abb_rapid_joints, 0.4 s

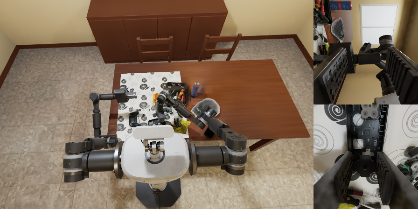R joints -48 95 41 -83 33 112 -47, 413 -38 88, -3 4 -100, 97 23 -2, 26. L joints -109 -96 90 -98 -84 91 -28, 521 145 280, 1 -100 1, 0 1 100, 42. Camera -180 -13 1382, 49 -1 -87, -4 -100 -1
T_ROB_R: MoveAbsJ [-48.3,94.6,41.4,-83.4,33.0,112.3,-47.5], vmax, fine, tool0;
T_ROB_R: g_MoveTo 25.8;
T_ROB_L: MoveAbsJ [-109.3,-96.3,89.8,-98.4,-83.9,90.6,-27.6], vmax, fine, tool0;
T_ROB_L: g_MoveTo 41.8;

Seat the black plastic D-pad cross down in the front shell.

T_ROB_R: MoveAbsJ [-47.5,94.6,40.3,-83.1,31.7,112.9,-47.2], vmax, fine, tool0;
T_ROB_R: g_MoveTo 11.6;
T_ROB_L: MoveAbsJ [-109.5,-96.1,89.7,-97.9,-84.2,90.8,-27.6], vmax, fine, tool0;
T_ROB_L: g_MoveTo 42.5;
